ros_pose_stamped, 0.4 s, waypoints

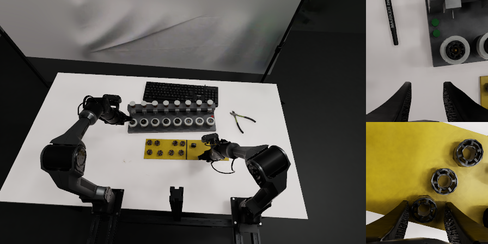R 244 -161 21, 24 5 -97, 28 -96 2, 39. L 339 301 139, 25 -1 -97, -4 -100 0, 33. Camera -131 -20 983, 50 1 -86, 6 -100 2
right_pose: {position: {x: 0.2443, y: -0.1609, z: 0.0209}, orientation: {x: -0.982, y: -0.142, z: -0.124, w: 0.010}}
right_gripper: {position: 0.0388}
left_pose: {position: {x: 0.3390, y: 0.3008, z: 0.1391}, orientation: {x: 0.992, y: -0.018, z: 0.127, w: 0.004}}
left_gripper: {position: 0.0334}

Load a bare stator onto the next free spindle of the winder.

right_pose: {position: {x: 0.2454, y: -0.1593, z: 0.0207}, orientation: {x: -0.982, y: -0.142, z: -0.124, w: 0.010}}
right_gripper: {position: 0.0115}
left_pose: {position: {x: 0.3391, y: 0.3005, z: 0.1392}, orientation: {x: 0.992, y: -0.018, z: 0.127, w: 0.005}}
left_gripper: {position: 0.0330}
